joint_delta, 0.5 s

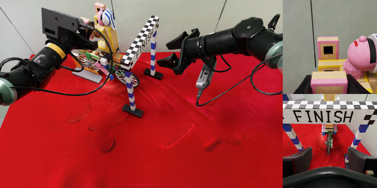R joints 14 104 -80 58 48 95, 423 -66 248, 35 74 -57, 90 -43 0, 67. L joints -8 97 -59 30 -31 -21, 492 170 313, 89 -42 -16, -43 -90 -3, 32. Camera 13 -3 693, 52 3 -85, -1 -100 -4

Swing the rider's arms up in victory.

R500500500500500500501 L495495498489512533498
